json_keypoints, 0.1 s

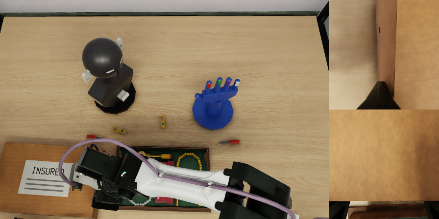R 146 156 52, 4 43 -90, 100 -9 0, 80. L 179 443 56, 13 -26 -96, -10 -96 25, 0. Camera 6 -1 871, 40 -1 -92, -1 -100 1
{"right": {"points": [141.9, 104.8, 160.7, 96.7, 160.2, 52.2, 195.8, 151.6, 52.2]}, "left": {"points": [163.6, 474.4, 170.6, 178.1, 433.2, 58.4, 180.0, 452.5, 53.4]}}

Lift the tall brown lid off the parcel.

{"right": {"points": [146.7, 107.5, 167.7, 103.4, 168.9, 61.5, 203.3, 159.5, 62.8]}, "left": {"points": [162.7, 474.9, 171.8, 172.7, 427.8, 61.4, 174.3, 446.8, 55.3]}}
